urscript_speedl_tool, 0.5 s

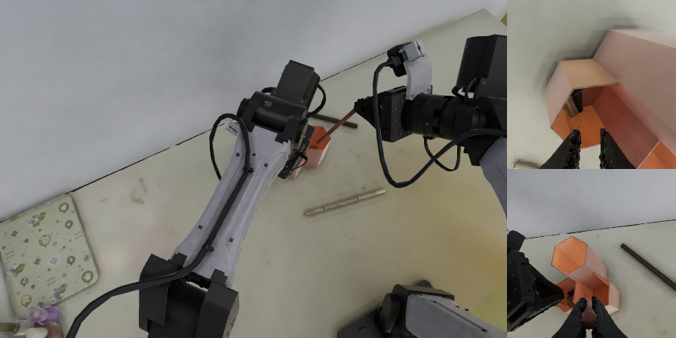R 178 492 335, -59 60 54, 80 34 49, 6. L 69 620 312, 19 94 27, 51 -33 79, 15. Camera 700, 0 91 41, 100 0 0

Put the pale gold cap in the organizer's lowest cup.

speedl(in_tool([-0.057, 0.014, 0.055, -0.01, -0.01, 0.00]), a=5) # right
rq_move(255) # right
speedl(in_tool([-0.001, 0.002, 0.000, 0.00, 0.00, 0.00]), a=5) # left
rq_move(214) # left
